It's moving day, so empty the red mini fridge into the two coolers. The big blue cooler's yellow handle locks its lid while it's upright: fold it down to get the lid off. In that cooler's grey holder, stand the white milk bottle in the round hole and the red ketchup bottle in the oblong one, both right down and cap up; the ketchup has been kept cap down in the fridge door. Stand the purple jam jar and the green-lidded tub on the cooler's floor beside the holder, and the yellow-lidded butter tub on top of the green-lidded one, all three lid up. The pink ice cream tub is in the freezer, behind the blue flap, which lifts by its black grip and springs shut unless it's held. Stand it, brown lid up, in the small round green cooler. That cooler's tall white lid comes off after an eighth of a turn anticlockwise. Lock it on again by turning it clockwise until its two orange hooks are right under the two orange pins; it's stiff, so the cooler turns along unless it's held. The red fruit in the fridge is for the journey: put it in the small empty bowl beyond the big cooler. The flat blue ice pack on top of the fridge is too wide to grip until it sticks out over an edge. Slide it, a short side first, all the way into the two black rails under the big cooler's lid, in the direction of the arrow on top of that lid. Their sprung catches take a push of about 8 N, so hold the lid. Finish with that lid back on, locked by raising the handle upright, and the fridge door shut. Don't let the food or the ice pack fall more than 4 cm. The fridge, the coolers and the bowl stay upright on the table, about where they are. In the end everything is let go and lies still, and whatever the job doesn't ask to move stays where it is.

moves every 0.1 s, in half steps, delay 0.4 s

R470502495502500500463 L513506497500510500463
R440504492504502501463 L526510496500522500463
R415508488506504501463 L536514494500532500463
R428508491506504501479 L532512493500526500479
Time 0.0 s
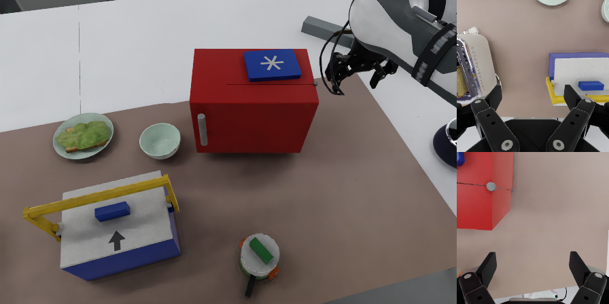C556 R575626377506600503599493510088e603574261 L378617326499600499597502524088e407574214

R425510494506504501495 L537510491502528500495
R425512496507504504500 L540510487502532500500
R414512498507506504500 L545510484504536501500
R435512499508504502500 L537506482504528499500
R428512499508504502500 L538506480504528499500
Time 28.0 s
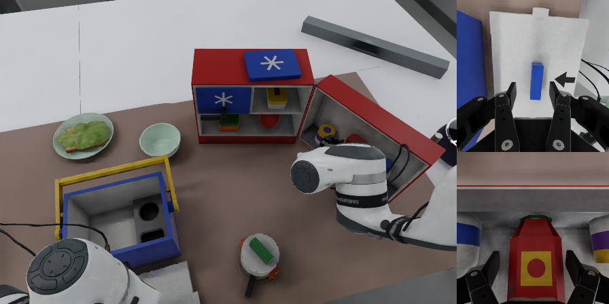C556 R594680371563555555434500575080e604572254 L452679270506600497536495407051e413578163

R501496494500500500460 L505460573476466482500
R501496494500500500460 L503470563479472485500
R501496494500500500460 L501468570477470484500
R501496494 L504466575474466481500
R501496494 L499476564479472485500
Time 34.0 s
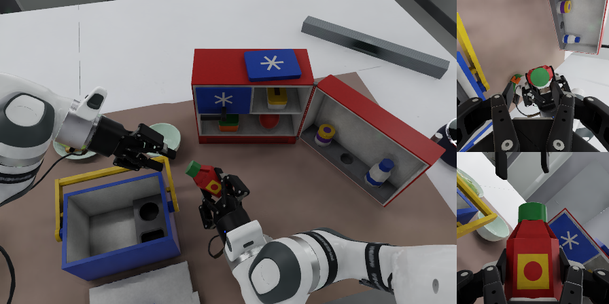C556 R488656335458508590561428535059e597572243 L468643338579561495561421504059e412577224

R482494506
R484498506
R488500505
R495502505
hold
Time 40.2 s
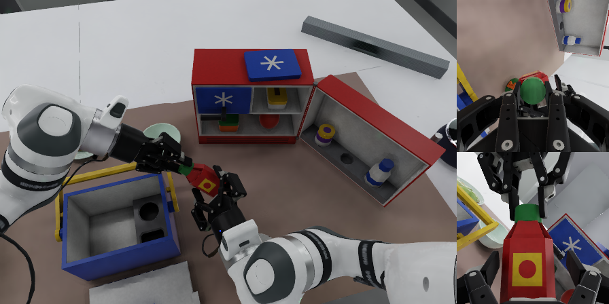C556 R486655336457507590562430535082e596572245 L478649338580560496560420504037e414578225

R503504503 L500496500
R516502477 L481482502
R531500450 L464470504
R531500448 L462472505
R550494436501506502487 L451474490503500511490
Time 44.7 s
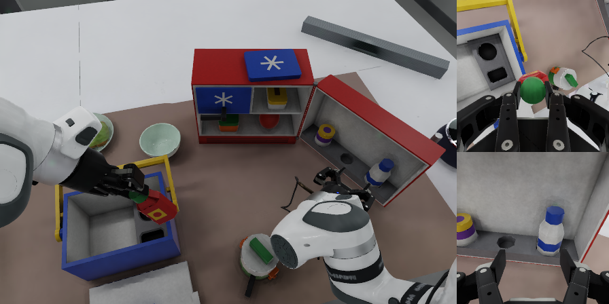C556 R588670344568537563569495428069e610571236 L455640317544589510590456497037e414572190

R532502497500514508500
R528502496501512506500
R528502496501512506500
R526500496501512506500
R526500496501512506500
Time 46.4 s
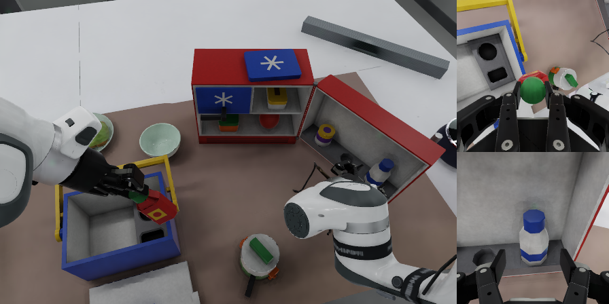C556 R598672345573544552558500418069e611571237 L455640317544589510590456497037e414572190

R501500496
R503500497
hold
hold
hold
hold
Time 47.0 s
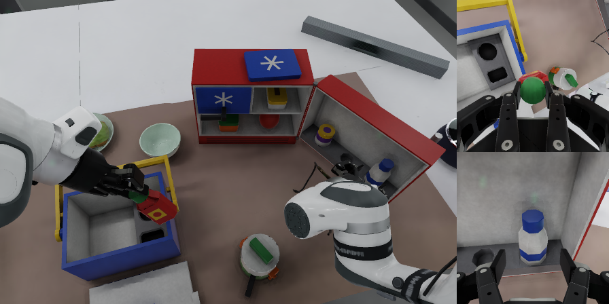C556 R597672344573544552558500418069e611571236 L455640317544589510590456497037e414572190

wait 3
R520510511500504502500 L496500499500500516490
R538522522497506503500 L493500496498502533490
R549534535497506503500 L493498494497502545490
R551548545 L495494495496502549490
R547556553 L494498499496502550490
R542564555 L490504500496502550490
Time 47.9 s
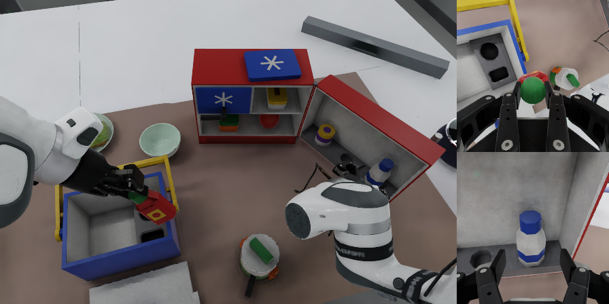C556 R600672344575544550556500417069e611571237 L454641316538592510592462497037e415572191

R526554545 L489522503497504547490
R510544533 L489540503497504545490
R504534526 L491564504497502530490
R498524524 L493580504498502516490
R499520522 L491564504499502506490
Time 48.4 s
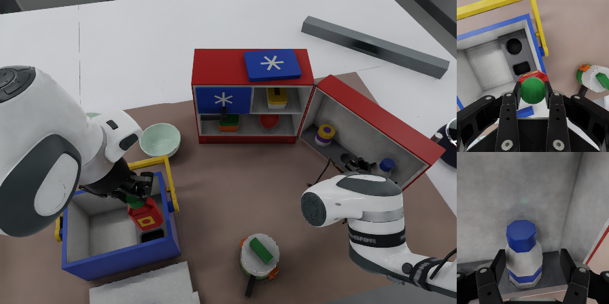C556 R609677349575545549554501416069e610571239 L453641314506599508600494496037e418572193

R499520522 L489572503
R499518522 L489576502
R495512519 L492558500
R494506515500498500460 L492568498
R494500509500498500460 L494576499
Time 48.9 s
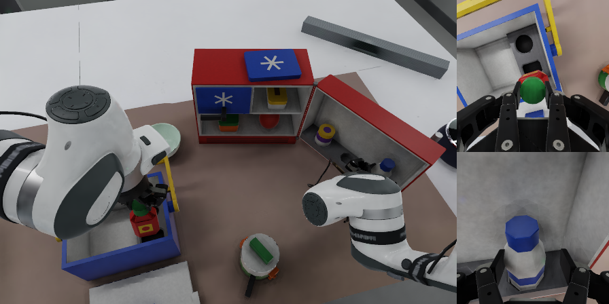C556 R610680350575546548554500416069e609571242 L453653314495600505600505496037e419572197

R497496503502500500460 L494560501
R500494498502500500460 L496542499
R501494496502500500460 L496518501
R501494496500500500460 L495504503
R501494496500500500460 L495500503505500505490
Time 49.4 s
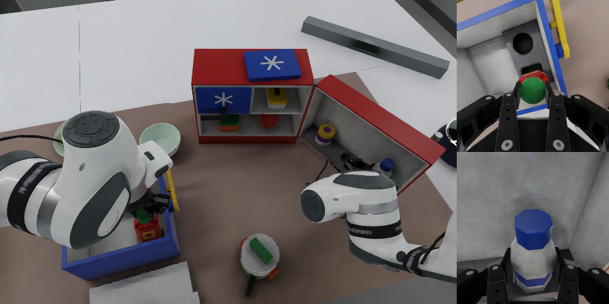C556 R610682353575546549555499416050e607571246 L452666314495600505600505495037e419572199

R499474496 L495500503505500505490
R499452496
R492434490 L499512498
R488416483 L499522498
R465412467 L499528498
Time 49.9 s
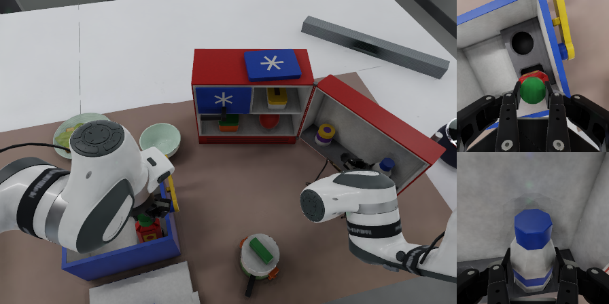C556 R610682353575546549555500416050e608571245 L452668314494600506600507496037e419572200

R443416453 L500530498502500499490
R450438453 L500522500
R442452451497494495490 L502518500503500497490
R438462452495492495490 L502514500507500496490
R439468454495492495490 L502510500508500494490
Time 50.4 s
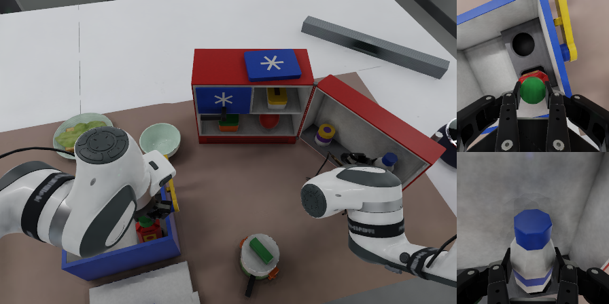C556 R606673352574546549555502416050e610571240 L452671314493599508600507495037e419572200

R427472462494486492490 L498510493510500492490
R419476470494480490490 L494508484512500493490
R411480476495476488490 L492510475515500489490
R435484478494484490490 L492510473511500490490
R432488484495482488490 L493516471509500490490
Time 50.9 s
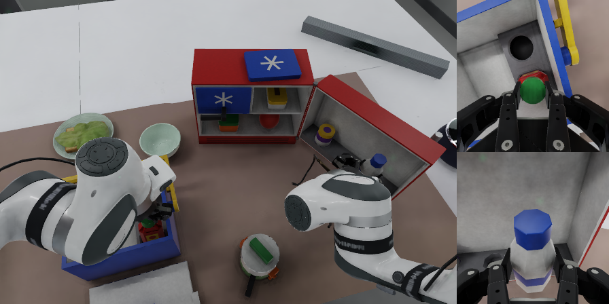C556 R593667347571544555560502420050e611571235 L452674316495599512600506495037e419572199

R427492488495482486490 L492522473506502491490
R412494491495476486490 L494522476507502489490
R428496493495482486490 L496514481504504491490
R423496496495480486490 L498510483504504493490
R418494499497478485490 L499510485501504494490
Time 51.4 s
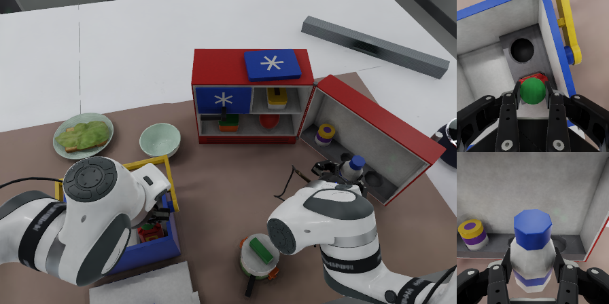C556 R579666345564542564571501429050e610571235 L451676314497598520600504497037e419572194

R405494500498474483490 L501514486501504494490
R424496500497478485490 L501512488501504494490
R420496499497478487490 L503506488499504496490
R416496500497476487490 L502500490499504496490
R403494499497472485490 L502500490499504496490
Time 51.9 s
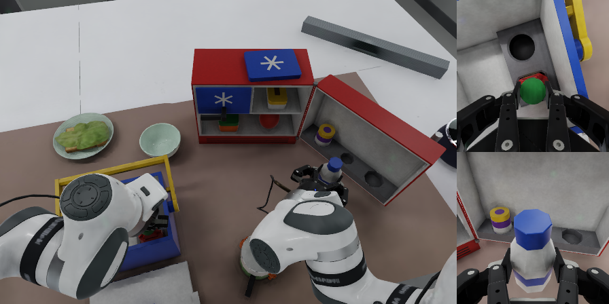C556 R564666344556539573580497440050e606571237 L450681313499597522600502498037e419572194

R422496498499478487490 L502500490499504496490
R418498497499478487490 L502500490499504496490
R412498497499476487490 L503500488
R400498498499472487490 L503500488
R420498497499478487490 L504500491
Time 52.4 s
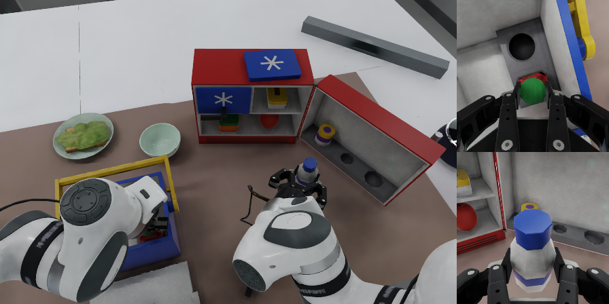C556 R550665344547537580587494452050e602571240 L450682313499597523600502497037e419572193

R418498497497478487490 L504500491498502500514
R412498497497478487490 L504498493498500500507
R400496498499474485490 L503498497498500500507
R418496497499480487490
R417498496499478487490 L496498501
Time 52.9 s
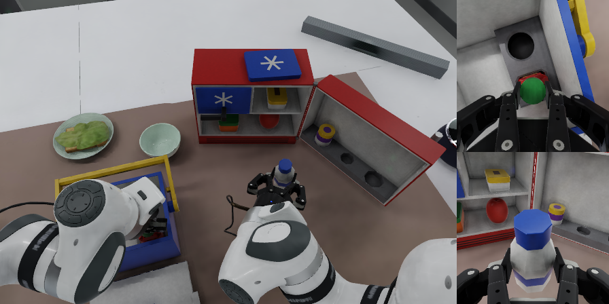C556 R535666344536534587593491465050e597572243 L450682312501597523600500496037e419572193

R410498497499476487490 L493498502
R400496496501472488490 L493498502
R421496495500480490490 L495498503
R417498494501480488490 L497498503
R411498495501478488490 L497498505
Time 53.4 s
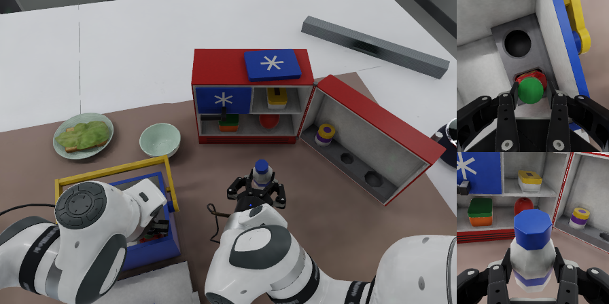C556 R520666344525533591597487478050e593573247 L451682311502597522600499496043e419572192

R397496493501474486490 L497498505
R417498494501478488490 L499498506
R415498496501478488490 L499480504
R409498494501476488490 L499464504
R399496494501474488490 L497448503
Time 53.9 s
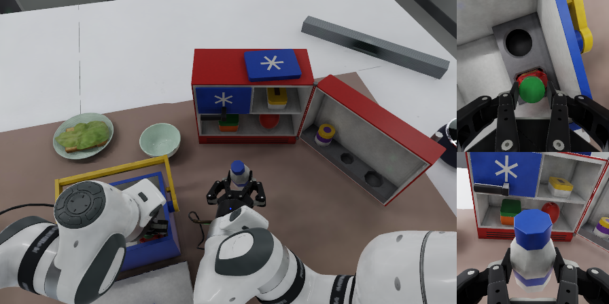C556 R505665343513531594598483492050e588574250 L451682311502598522600499496043e419572192

R417496494500480490490 L498454501
R446496495500488492490 L500442500
R468496494500494492490 L502432499
R481496495502496492490 L512420511503500497500
R485494494502496492490 L522412522506500493500
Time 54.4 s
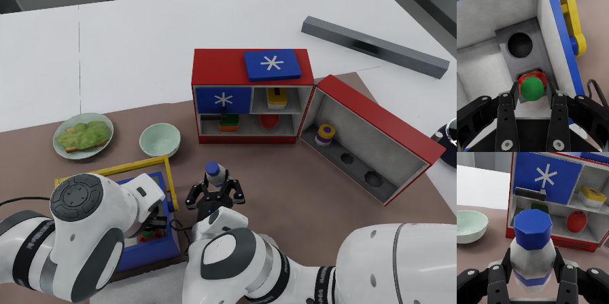C556 R491665343500530595598480506050e584576253 L451676312501598522600500496043e418572190

R487494493501496494490 L524424527508500492500
R487494493501496494490 L537434536509500490500
R489494493 L547444542509502488500
R493496496 L556448549510502486500
R496498499 L572456552510504486515
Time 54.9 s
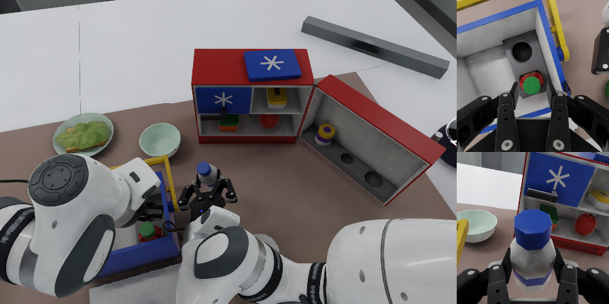C556 R488666343499530595597479508050e582576255 L452661314502597525600499496043e418573186

L583466557510506486515
L586478560508506485515
L573494555505504487500
L568506551505504487500
L565514547503504488500
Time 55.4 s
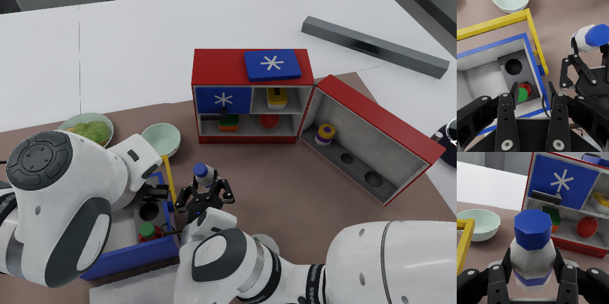C556 R486665342498530595597477509050e582577254 L459648320508594532600493494055e418573186

R504498501 L562516540505504489500
R502498500 L559514537502504490500
L554514534502502490500
L546512530502502492500
L544512529502500492500
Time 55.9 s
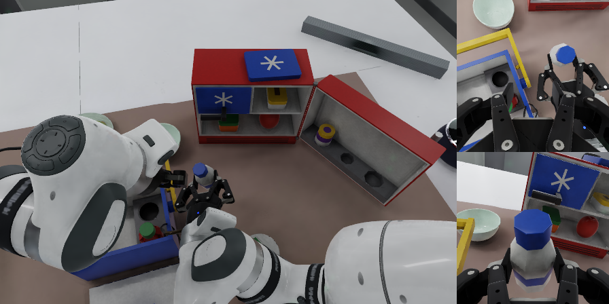C556 R486665342498530595597476509050e582577255 L469645326514592535599489489058e419572191

L543514527502500492500
L541514526502500492500
L541514526502500492500
L535516525502498492500
L530516522501498494500
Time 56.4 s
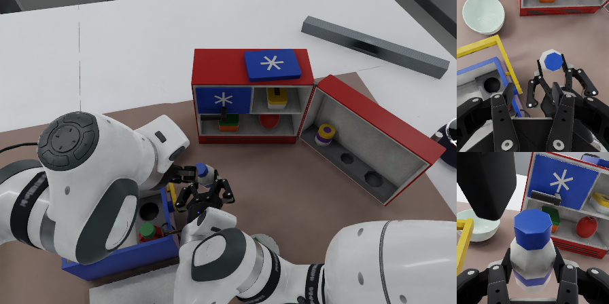C556 R487665342498530595597476509050e582577255 L474645329517592536598487487058e419572194

L526516519499498494500
L524516518499498494500
L524514518499498494500
L525516516499498494500
L521514515
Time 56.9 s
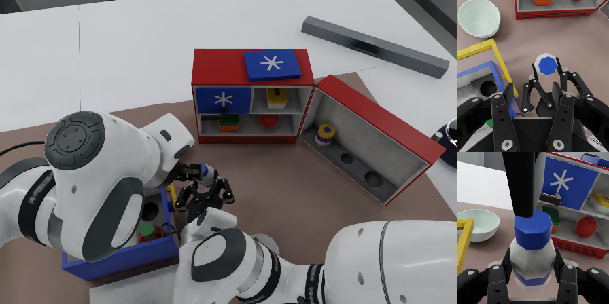C556 R487665342498530595597476509050e582577255 L476645330518591537598486486058e419572196

L516512510
L509504506
hold
L499494498
L497494495
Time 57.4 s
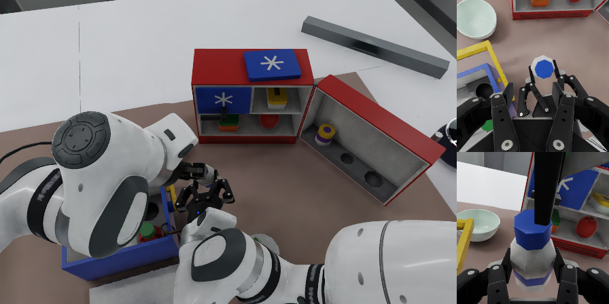C556 R487665342498530595597476509050e582577255 L478647332520591537598484486058e419572198

L497498495
L495498495
L495500495
L495500495
L495500495
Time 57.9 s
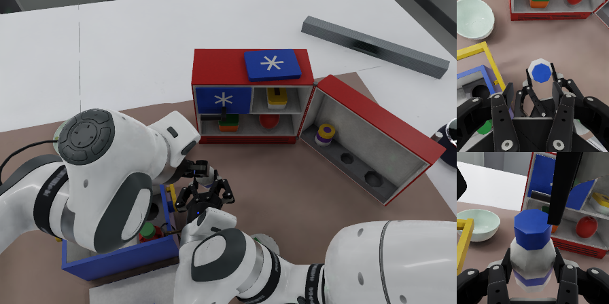C556 R487665342498530595597476509050e582577255 L479647333521590537598483487058e419573200

L495500495
L495500495
L511508507500500498500
L522514518501502496500
L531518526
L532522530501502494500
L529528534
L525530533
L521528532
L520526529
L518522529
L518522529
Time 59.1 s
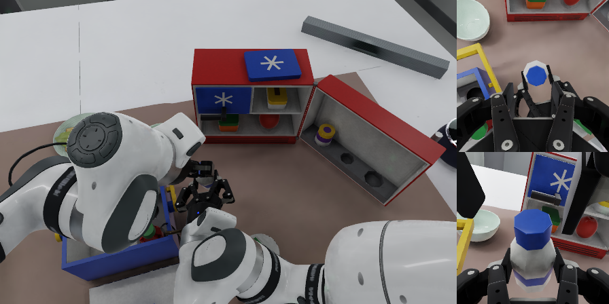C556 R487665342498530595597476509050e582577255 L482649334522590538597482486058e420573202

L518522529
L516518529
L512514526
L511510523
L509506523
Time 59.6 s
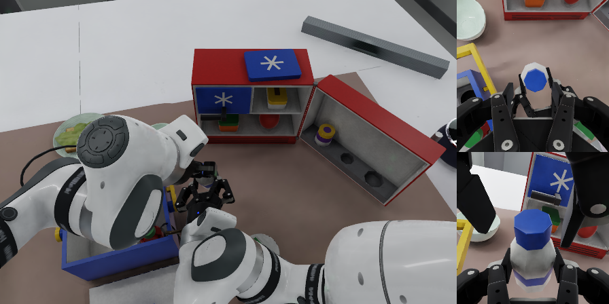C556 R487665342498530595597476509050e582577255 L484653336523590537597480486058e420573205

L509506521
L509506521
L508506518
L506506516502500500460
L504504509502500500460
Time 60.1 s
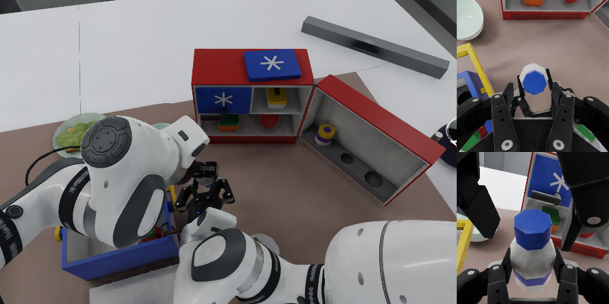C556 R487665342498530595597477509050e582577255 L484654336524590537597480486058e420573207

L501500504500500500460
L499498498500500500460
L499496496500500500466
L499496496500500500466
L499496496500500500466
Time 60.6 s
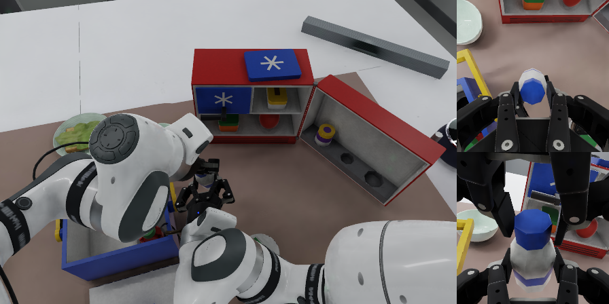C556 R487665342499530595597477509050e582577255 L485655339523589538597481486035e420574210

L499496496
L499496496
L499496496
L499496496
L499496496
L499496496
L499496496
L497496495
L499496496
L499498496
L499498498
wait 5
R500502500498500500523
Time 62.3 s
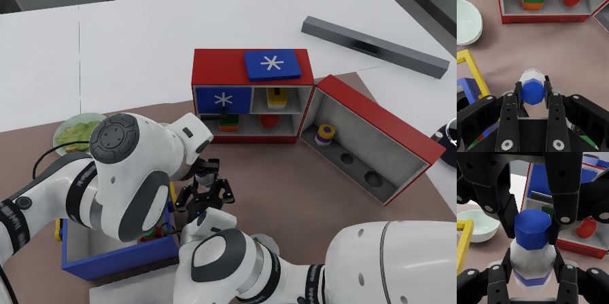C556 R487665342499529596597477509050e582577254 L485654339523589538597481486035e420574210

R500502500498500500523
R500502500498500500523
R500502500498500500517
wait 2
L498504500
hold
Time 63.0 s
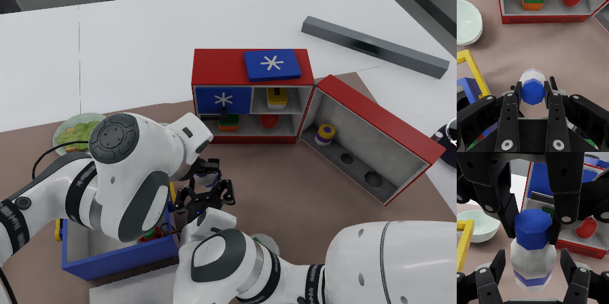C556 R487665342499529596597477509073e582577254 L485654339523589538597481486035e420574209

R503502503
R503502503
R503502503
R503502503
R505494472 L494478492
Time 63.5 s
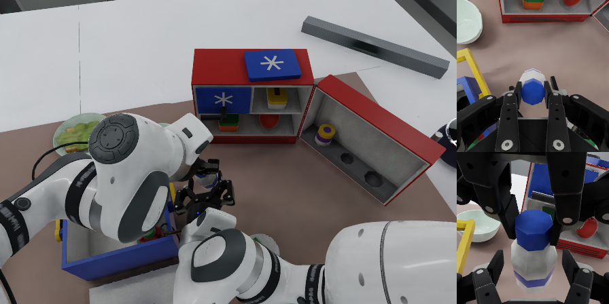C556 R486665342498530595597477509073e582577254 L485654339523590538597481486035e420574209

R507488444 L488456483
R507486444 L488458483
R517482438502502500514 L459454490501504502490
R531482440504504499514 L434456500503506503490
R536486447504504499514 L428466507503506503490
R542498488504504501500 L416474508503506503490
R546508530505504505500 L410480505502508500490
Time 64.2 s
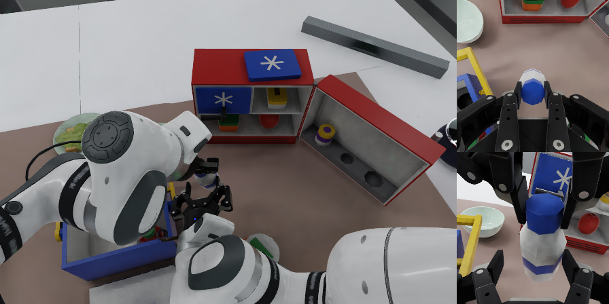C556 R485664336497532595597478510073e583576253 L485649336524589538597480486035e420573206

R553520562502506507500 L404480504502510500490
R542520557502504509500 L425486502502508500490
R534522564503502511500 L426484492500506500490
R527526568503500511500 L426480482498508500490
R527532576503500513500 L417478476499510498490
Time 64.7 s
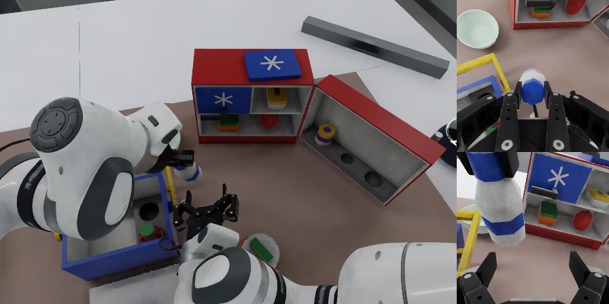C556 R489664335500532595597478508087e585575251 L470643338526588539596479483035e418572200

R518532560502500511500 L431480479499508498490
R515536565502502511500 L454488485
R510538570503502513500 L480496491
R507538582503502515500 L495502497
R502534568501500513500 L498506500
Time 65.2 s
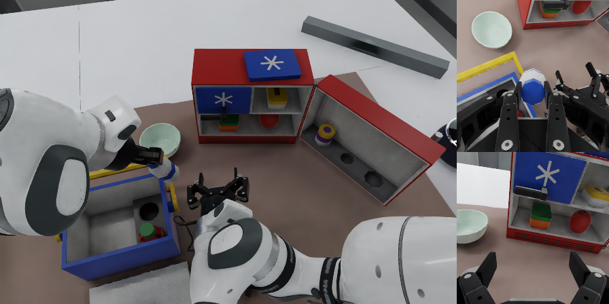C556 R496667349500532595598482506087e586575254 L456639336529588538595477480035e416572196

R498534576501500513500 L498506501
R495534581503500515500 L500504502
R495536589504502517500 L500502502
R493534572503502515500 L499502504
R490536576503500515500 L499502504
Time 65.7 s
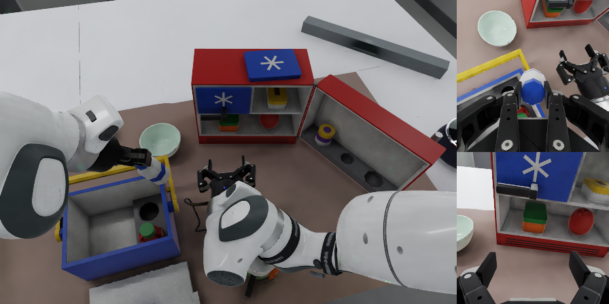C556 R500672361500532595599487504087e584577260 L454638335529588537595477480035e415572193

R486534575503500515500 L499502504
R487532577503500515500 L499502504
R488530573501500513500 L499502504
R485526552502498511500 L499502504
R483522543502498509500 L499500504
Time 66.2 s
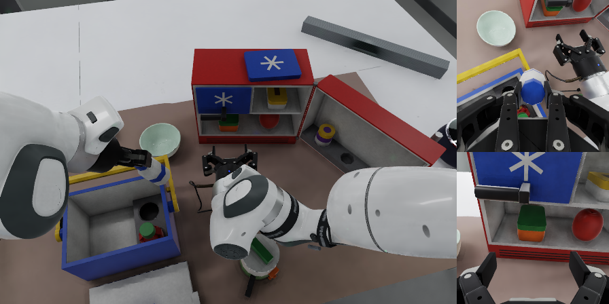C556 R502676374499531595600494503087e582580267 L454639335529588537595478478035e415572193

R483520537502498507500
R483518535502498507500
R486518534503498505500
R486518532503498505500
R487518530
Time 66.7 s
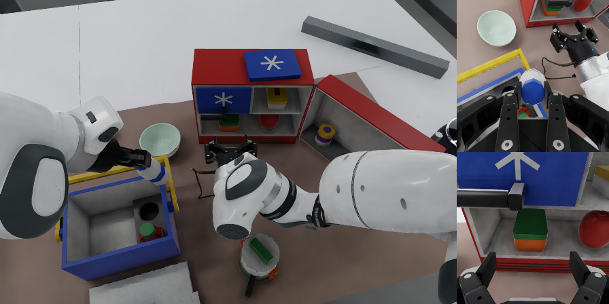C556 R502678384499531595600497502087e580583273 L454639335529588537595478478035e415572193

R485518529501498504500
R485518529501498506500
R486516525501498504500
R487516519
R487514513
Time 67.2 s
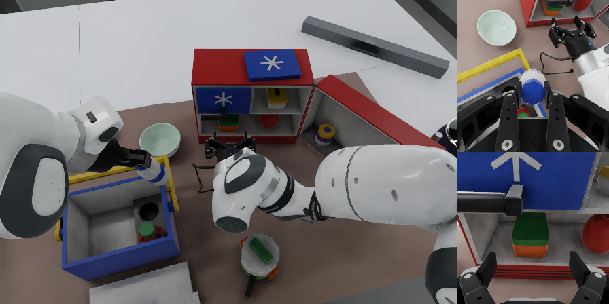C556 R502679388499531595600498501087e579585275 L454639335529588537595477478035e415572193

R487514509
R487512509
R487512509
R490512508
R492510506
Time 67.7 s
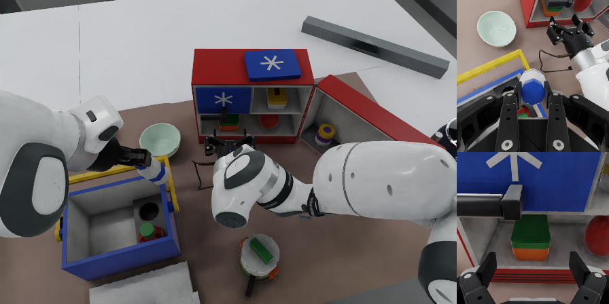C556 R502680390500531595600498501087e578586277 L454639335529588537595477478035e415572194

R495506503
hold
hold
R501496496
R501496496
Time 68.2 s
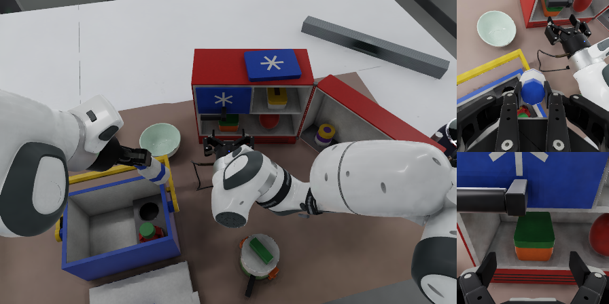C556 R500682391498531595600499502087e577587278 L454639335529588537595477478035e415572194

R503496497
R503496497
R502496499
R503496497
R503496497
R502496499
R504504519500498500500 L492502498489502512490
R505512540 L483504496480504522490
R504518559 L474506498472504532490
R500524570 L470508505468502538490
R494530575 L470514511466500539490
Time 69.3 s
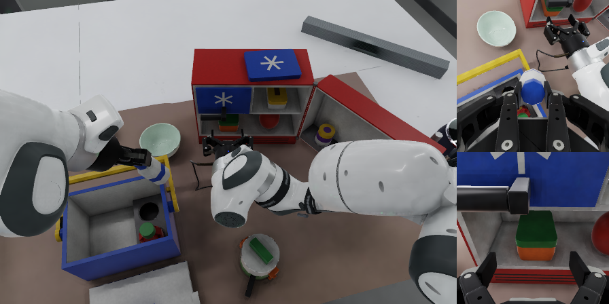C556 R500682392498530595600500503087e577588279 L454639335529589536595477478035e416572195

R490534576 L470522515466500539490
R486534575 L475544517471498534490
R486534575 L477562517476498529490
R484528556 L484580517487496519490
R485522537 L489590512493494513490
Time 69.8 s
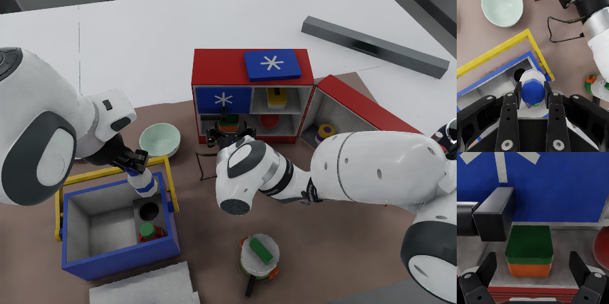C556 R502682402497530595600500503087e577590284 L449640331511598515596493474035e416573203

R487516519 L490592508500494510490
R487512511 L490594506504494509490
R488508507499496496500 L492598500504494509490
R490508506 L493598496504494509490
R495508505501498496460 L493570496504494509490
